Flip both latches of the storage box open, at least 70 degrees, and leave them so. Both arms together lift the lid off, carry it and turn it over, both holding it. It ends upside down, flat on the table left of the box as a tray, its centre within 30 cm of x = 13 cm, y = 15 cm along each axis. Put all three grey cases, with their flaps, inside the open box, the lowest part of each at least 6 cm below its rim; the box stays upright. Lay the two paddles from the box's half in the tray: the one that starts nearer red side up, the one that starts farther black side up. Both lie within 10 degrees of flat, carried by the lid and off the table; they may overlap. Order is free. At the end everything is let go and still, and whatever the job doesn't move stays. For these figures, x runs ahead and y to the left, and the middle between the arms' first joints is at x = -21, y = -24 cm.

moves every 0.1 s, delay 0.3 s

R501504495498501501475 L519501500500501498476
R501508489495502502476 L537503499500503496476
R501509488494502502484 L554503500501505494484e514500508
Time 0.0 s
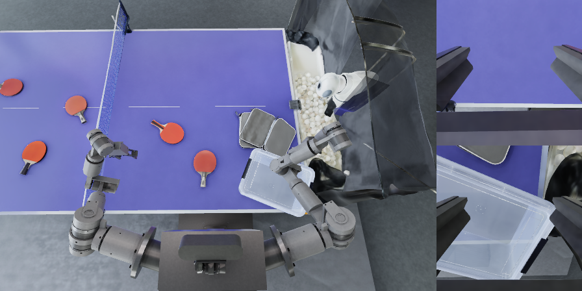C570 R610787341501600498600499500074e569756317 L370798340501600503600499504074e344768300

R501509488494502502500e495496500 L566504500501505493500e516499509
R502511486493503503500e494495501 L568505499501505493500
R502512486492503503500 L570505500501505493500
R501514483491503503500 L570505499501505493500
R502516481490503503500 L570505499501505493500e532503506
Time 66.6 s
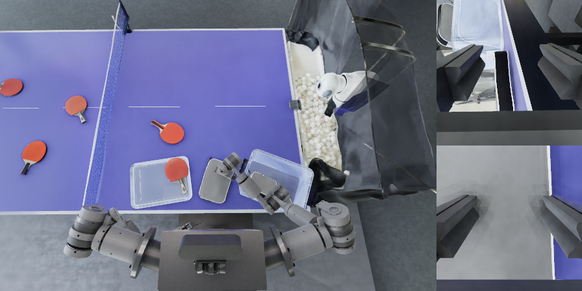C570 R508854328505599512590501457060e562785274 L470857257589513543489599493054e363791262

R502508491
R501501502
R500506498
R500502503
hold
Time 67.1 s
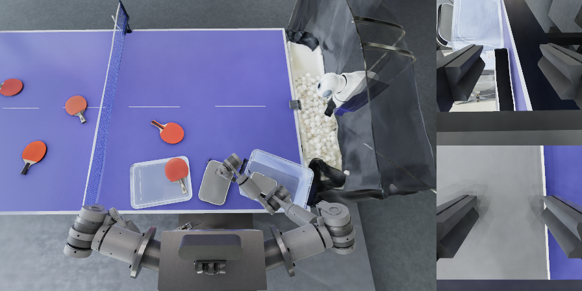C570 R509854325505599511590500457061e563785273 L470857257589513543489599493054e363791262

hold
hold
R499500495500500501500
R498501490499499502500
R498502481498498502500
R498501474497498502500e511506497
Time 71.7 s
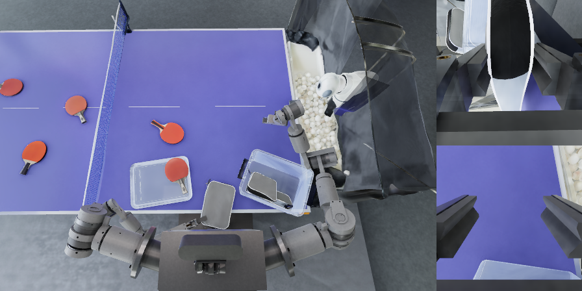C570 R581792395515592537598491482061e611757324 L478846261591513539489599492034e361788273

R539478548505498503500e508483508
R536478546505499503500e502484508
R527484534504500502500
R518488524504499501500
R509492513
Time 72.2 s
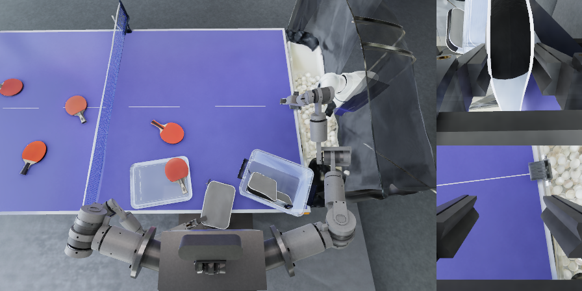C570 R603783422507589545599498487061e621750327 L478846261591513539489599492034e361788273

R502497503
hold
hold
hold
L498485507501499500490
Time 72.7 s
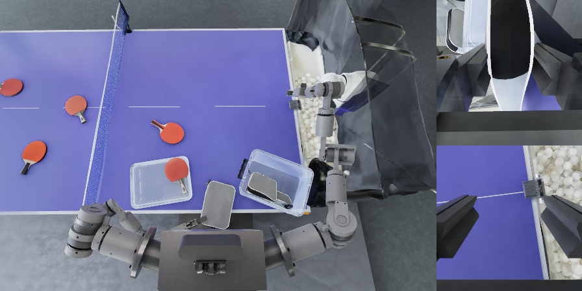C570 R610779431506587549599500488061e622745329 L478846261591513539489599492034e360788273

L497469513502498500490
L493459528503495501490
L489454541505493501490
L488455549506492501490
L489458552506492502490
L498457551511495504490
L508457549516499507490
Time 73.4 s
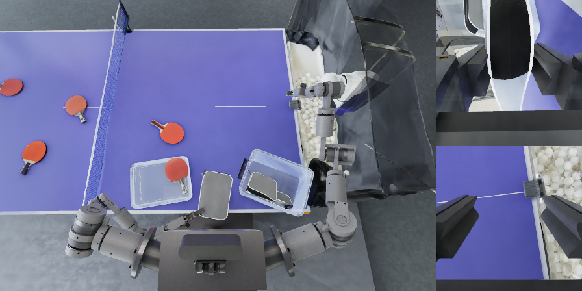C570 R610779431506587549599500488061e622745329 L475826275587512547487599498034e351782281

L522458545522505509490
L533458540528510512490
L541462534531513514490
L546465529532516515490
L549468524533517516490
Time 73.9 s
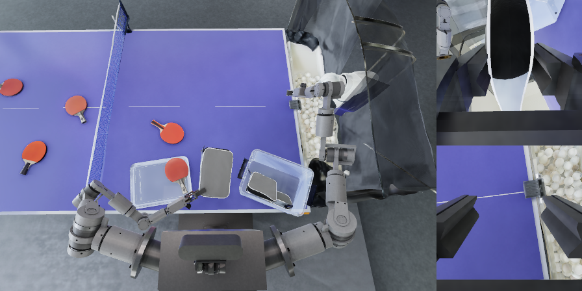C570 R610779431506587549599500488061e622745329 L479804300586507550475592530034e347770296

L550471520533518517490e526453545
L551473518532519518490e532445544
L552475515531519518490
L554478512529520520490
L555480509528521522490
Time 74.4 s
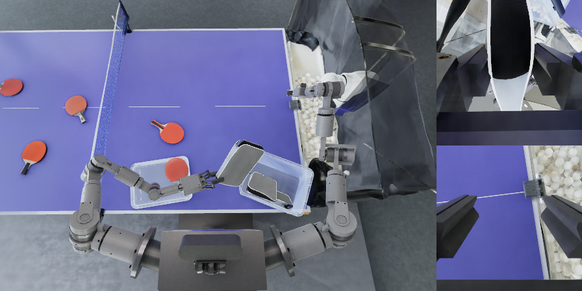C570 R610779431506587549599500488061e622745329 L504788314595513527470544585034e359746321

L556486501526522524490
L557493495524521526490
L555507489521521529490
L554518485518520530490
L543536493513515523490
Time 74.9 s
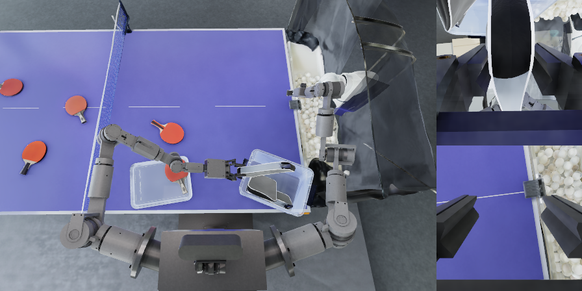C570 R610779431506587549599500488061e622745329 L534779317589546503503488599034e394702336

L532551499509510515490
L517557503504505508490
L509552509
L504549509
L504545508
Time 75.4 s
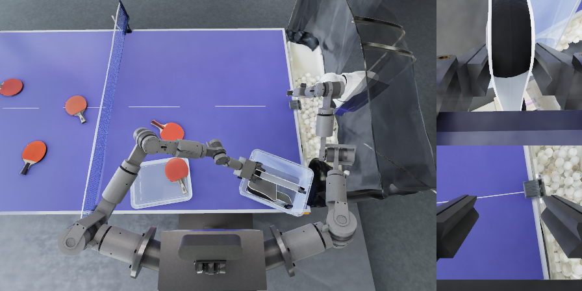C570 R610779431506587549599500488061e622745329 L557797315563578498538471588034e436688320

L503534506
L502523504
L501519503
L501517503
L501509501499500500515
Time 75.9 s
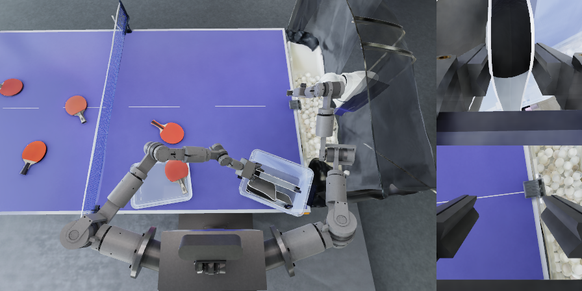C570 R610779431506587549599500488061e622745329 L559819321562579498539471588034e439711319

L500503499499500500515
L500501499500500500512
hold
hold
hold
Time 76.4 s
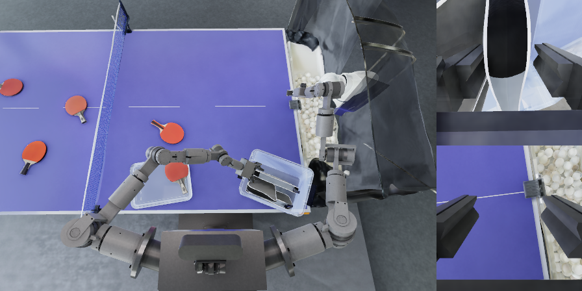C570 R610779431506587549599500488061e622745329 L560824322562579498539471587046e439717318

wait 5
L490487501
L480474501
L472468506498497500505
L467465513497493500505
L460476530489480501500
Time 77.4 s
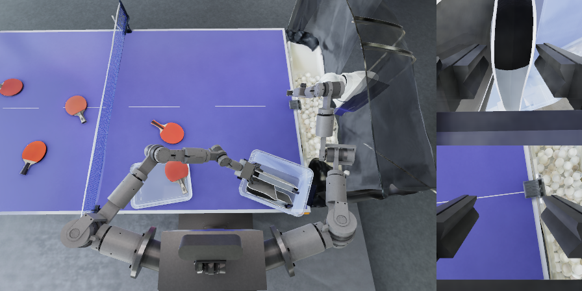C570 R610779431506587549599500488061e622745329 L557821320562579497539472588047e437713320

L454486545482469502500
L449499545484467502500
L446508544488467502500
L446511544491469502500
L444514541492469502500
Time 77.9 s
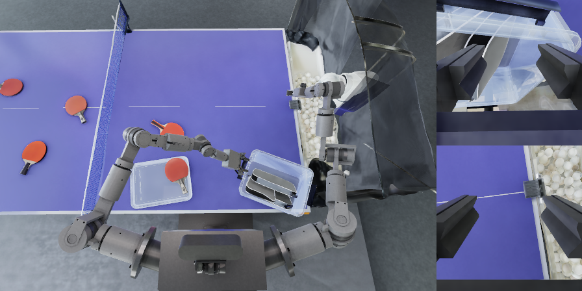C570 R610779431506587549599500488061e622745329 L536809334560580503506492600051e423693329

L443517539493469502500
L444517538493469503500
L444518537493469503500
L443518537494469503500
L443518536495469503500
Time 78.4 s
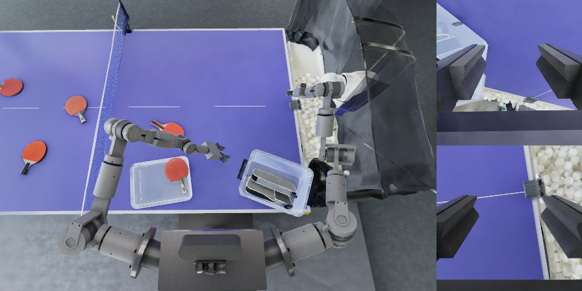C570 R610779431506587549599500488061e622745329 L505818355549584522447509584051e417683330

L443517535495470502500
L441517534495470501500
L442516534495471501500
L442515534496471501500
L441514534497471500500
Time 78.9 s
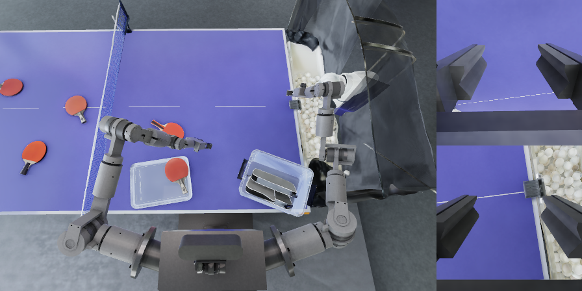C570 R610779431506587549599500488061e622745329 L474827375528589535409514539051e418681329

L440512533498471499500
L439511532498471499500
L439510531499471498500
L439509531500470498500
L438509531500470498500
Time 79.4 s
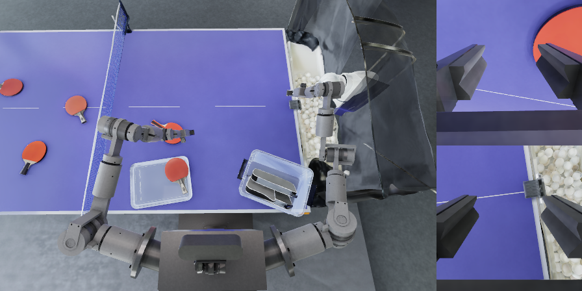C570 R610779431506587549599500488061e622745329 L441834394507592539403515482051e417686331

L439509530501471497500
L443513527501473498500
L446516526500475498500e508546499
L463519517500484499500
L479520509500491499500
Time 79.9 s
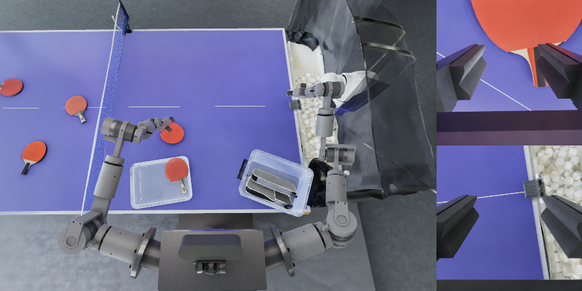C570 R610779431506587549599500488061e622745329 L407839411489592539429520432051e417696333

L490512502500496500500
L497504499
hold
hold
hold
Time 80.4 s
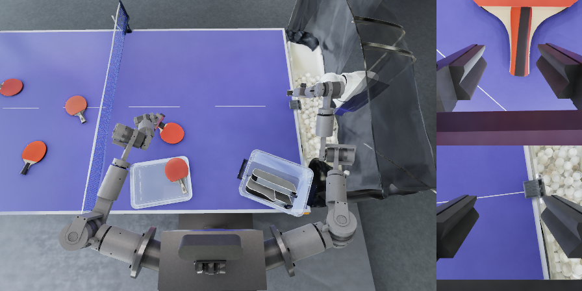C570 R610779431506587549599500488061e622745329 L393847417482592535447522418051e418714333

hold
L495510502500498500500
L490520503500497500500
L491523502
L494522502
L496518501
L498514500
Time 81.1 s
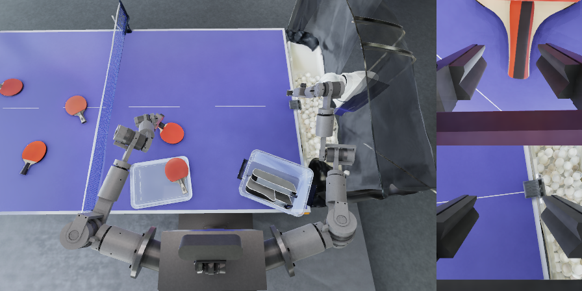C570 R610779431506587549599500488061e622745329 L391852419482592536449522417051e416720332

L499507499499499500490
L499502499499499500490
L500501500500500500481
L500500500500500500481
L500500500500500500481
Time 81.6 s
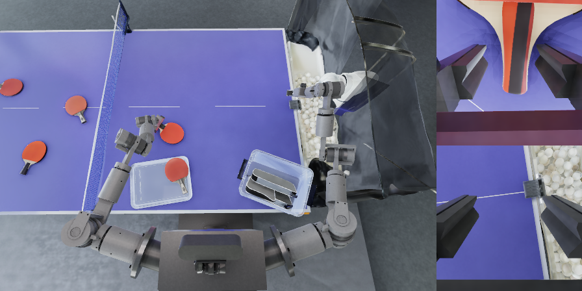C570 R610779431506587549599500488061e622745329 L390859420482592535450522416044e413729331

L500500500500500500481
L500500500500500500490
L500500500500500500490
L500500500500500500490
hold
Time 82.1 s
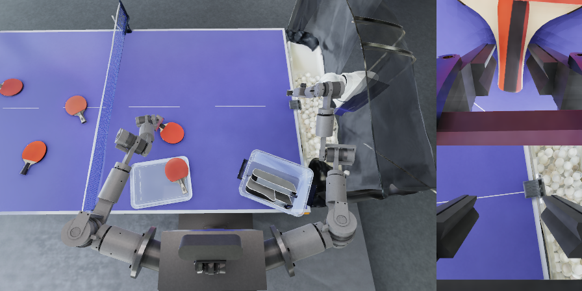C570 R610779431506587549599500488061e622745329 L390859420481592535450521416031e413729331

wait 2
R483503493499499504495 L500485500
R466506486499498508495 L500470500
R450509480498497512500 L509464494497492493490
R439512475497495515500 L516463486493485487490
R435512474497495516500e471525489 L522470480489478482490
R434512473497495516500e465526488 L527478475487472478490
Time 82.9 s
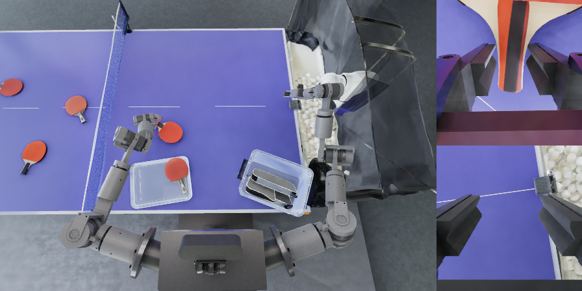C570 R601779427498587549599508489056e620748328 L390851418482593533452521415031e414721333

R433512473496495515500 L527483473486471476490
R433511474496495515500 L526486473485472476490e459492510
R433510474496495515500 L527485474483473476490e456498508
R434511474495495514500 L526484474483473476490
R433510475494495514500e460513486 L525484473481474476490
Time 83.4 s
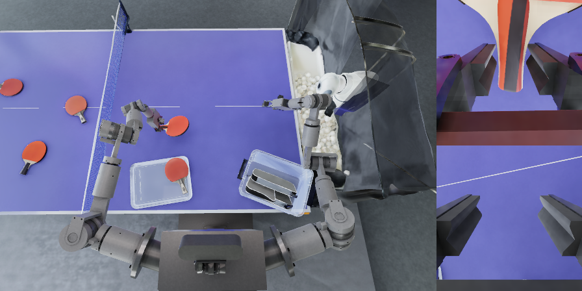C570 R565785413468585541593536497056e606759322 L403839405510599508503508400031e405709337

R433510476494494514500e457511485 L526481474480476475490
R433510475494494513500 L525482473479477474490
R433509475493495512500 L524480477479477474490
R433509473493495513500 L523480477478479474490
R434508471494495514500 L523479478478480474490
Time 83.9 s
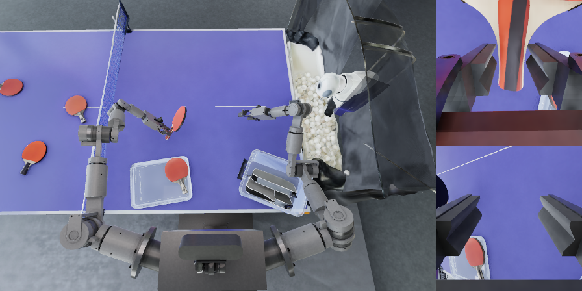C570 R530790399443577529580559501056e588767314 L418829392555583491544462419031e383713339

R436508469495496516500e466512472 L522479479477480474490e469529487
R437508466495497517500e467513467 L522479480476481473490e472528486
R440509461495499519500 L520480481476482474490
R443508458496500520500 L519482481475482474490
R445510460496500519500 L518482484477484476490
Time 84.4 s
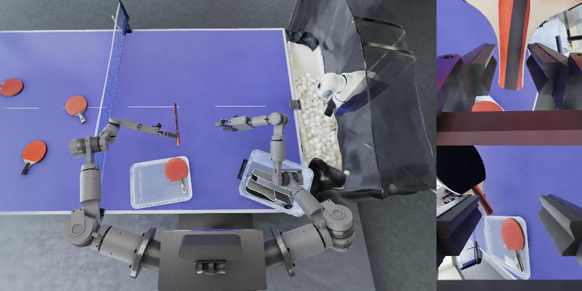C570 R494794384422561515562579499056e572772303 L432816380591540494536413465031e367728334

R445510465496500517500 L516485486478486478490
R457508479497501511500e493506479 L512489491484490483490
R469507490498501505500e501504493 L508494494489493489490e494512492
R486505497 L504497497495497495490e494504496
R497501500
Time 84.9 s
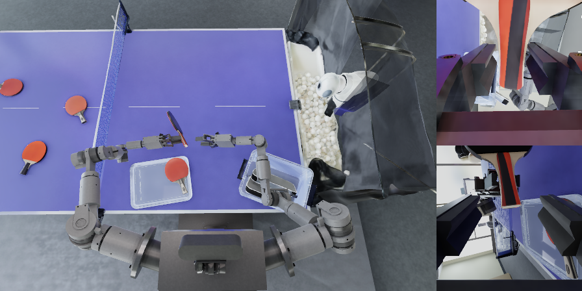C570 R464800363406534511533594493056e560780282 L442807371599498515496401512031e361741327

hold
hold
hold
R490503503503501499500
R481506505505502498500
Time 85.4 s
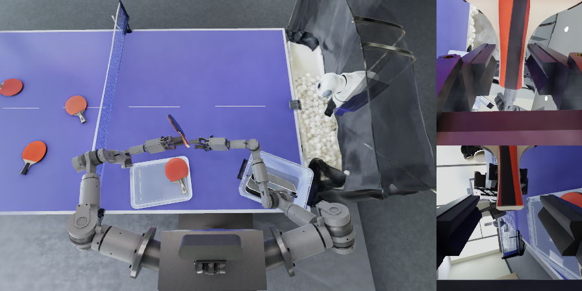C570 R459801362405531511530595491056e560781279 L444806370598492519488403519031e360744325

R480507505503502499500
R480507503e504499509
R489504502500500500490e508501509
R498501501500499500490
R501500500500500500481
R501500500500500500481
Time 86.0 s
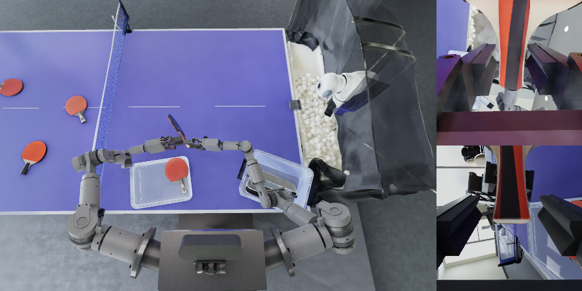C570 R449804363406531514531595495054e559780280 L444806370598492519488403519031e360744325

R500500500500500500481
R500500500500500500481
R500500500500500500490
R500500500500500500490
R500500500500500500490
